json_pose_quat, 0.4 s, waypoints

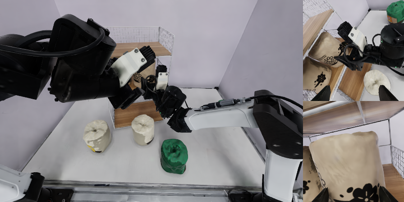R 391 19 306, 90 39 21, 43 -88 -20, 66. L 211 57 397, 75 -46 -47, -66 -58 -49, 66. Camera -87 6 590, 76 0 -66, 2 -100 2
{"right": {"position": [0.391, 0.019, 0.306], "rotation": [0.233, -0.626, -0.064, -0.742], "gripper": 0.066}, "left": {"position": [0.211, 0.057, 0.397], "rotation": [0.010, -0.722, 0.461, -0.516], "gripper": 0.066}}

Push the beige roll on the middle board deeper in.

{"right": {"position": [0.411, 0.016, 0.302], "rotation": [0.173, -0.634, -0.087, -0.749]}, "left": {"position": [0.210, 0.059, 0.390], "rotation": [0.018, -0.726, 0.461, -0.510]}}
